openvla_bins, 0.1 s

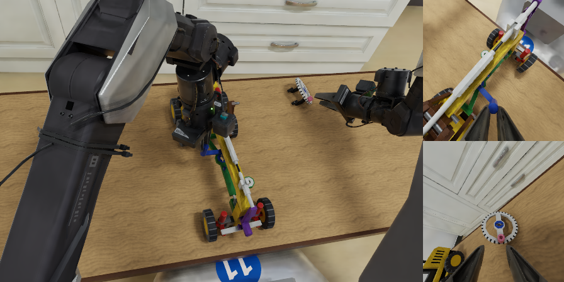R 290 -108 894, -64 -26 72, 60 42 69, 32. L -18 6 683, 5 61 79, -55 68 -49, 11. Camera 992, 12 -57 -81

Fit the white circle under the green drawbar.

129 127 130 131 129 126 88 128 128 128 128 128 128 0
